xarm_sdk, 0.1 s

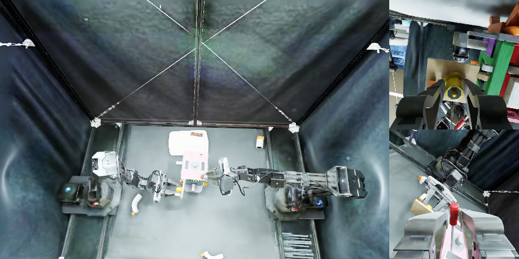R 43 -40 285, 5 92 -39, 83 19 53, 11. L 20 69 112, -14 -99 0, 98 -14 -15, 21. Camera -212 12 1254, 44 -1 -90, 2 -100 2
right.set_servo_cartesian([42.9, -40.1, 284.9, 126.4, -48.6, 148.2])
right.set_gripper_position(146)
left.set_servo_cartesian([20.0, 69.3, 112.3, -88.3, 81.2, 173.9])
left.set_gripper_position(278)

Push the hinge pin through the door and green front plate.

right.set_servo_cartesian([45.2, -21.2, 286.0, 125.0, -59.0, 139.4])
right.set_gripper_position(0)
left.set_servo_cartesian([20.0, 69.4, 112.5, -88.0, 81.3, 174.2])
left.set_gripper_position(0)
